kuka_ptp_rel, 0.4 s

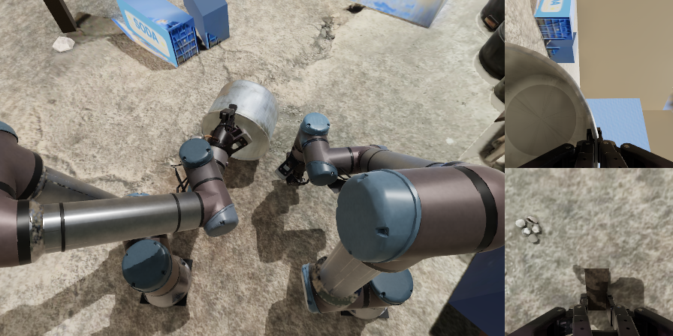R joints 98 -87 134 -137 -84 -97, 361 -85 40, -2 12 -99, -96 -27 -1, 27. L joints 25 -110 138 -31 36 -87, 470 121 282, 98 -20 2, -2 0 100, 4. Camera -154 32 944, 52 2 -85, 5 -100 1

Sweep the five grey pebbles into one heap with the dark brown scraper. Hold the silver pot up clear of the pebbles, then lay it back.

R: PTP_REL {A1 0.07, A2 1.06, A3 0.43, A4 -1.52, A5 -0.01, A6 0.08}
R: GRIP(0.4)
L: PTP_REL {A1 -0.09, A2 0.81, A3 0.74, A4 -1.55, A5 -0.12, A6 -0.01}
L: GRIP(0.3)
